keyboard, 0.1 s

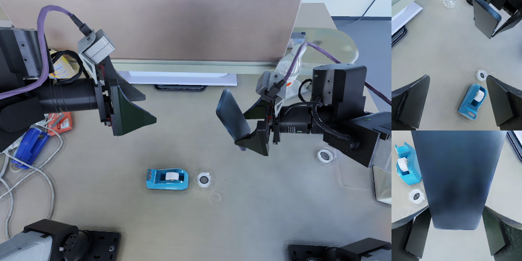R 108 405 222, -87 40 27, 32 6 95, 77. L -119 322 235, 88 34 34, 44 -27 -86, 87. Camera 545, -2 88 47, 100 2 0

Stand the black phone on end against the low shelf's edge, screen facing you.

R> a12 r4 s1 q2 j4 x25 L> d13 f2 i3 e5 l3
